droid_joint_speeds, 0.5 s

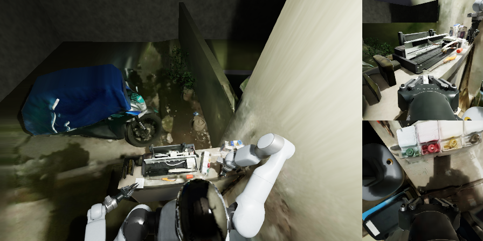R joints 56 60 -147 113 90 -19 -6, 332 -312 17, 0 0 -100, 88 -47 0, 13. L joints 120 -57 -65 -95 -31 -15 64, 268 358 46, 66 -66 -35, -71 -71 0, 14. Camera -46 65 1226, 62 -4 -79, -3 -100 3

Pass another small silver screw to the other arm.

[-0.04, 0.01, 0.02, -0.03, 0.01, 0.00, 0.01, 0.88, 0.00, 0.00, 0.00, 0.00, 0.00, 0.00, 0.00, 0.86]
